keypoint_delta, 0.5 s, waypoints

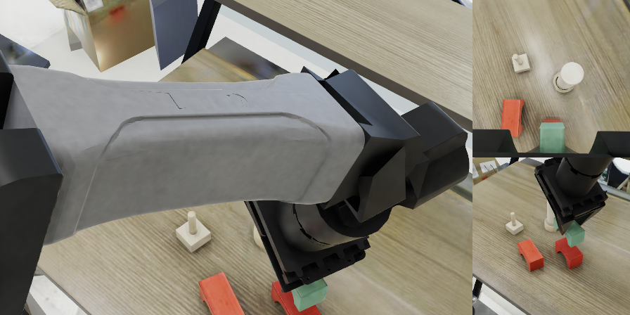R 61 535 306, -19 88 43, 90 -2 43, 27. Camera 621, 0 76 65, 100 0 0

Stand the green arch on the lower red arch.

R503516497508501503494502495
